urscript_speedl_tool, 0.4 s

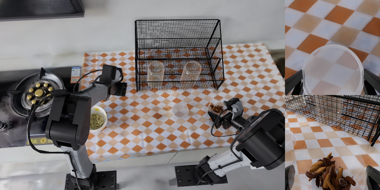R 356 771 342, -50 39 77, 84 0 54, 97. L -137 805 478, 8 84 53, 99 1 -17, 81. Camera 827, 0 88 47, 100 0 0

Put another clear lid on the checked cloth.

speedl(in_tool([-0.001, -0.010, 0.012, 0.02, 0.00, 0.01]), a=5) # right
rq_move(0) # right
speedl(in_tool([-0.011, -0.001, 0.009, 0.00, 0.00, 0.00]), a=5) # left
rq_move(151) # left
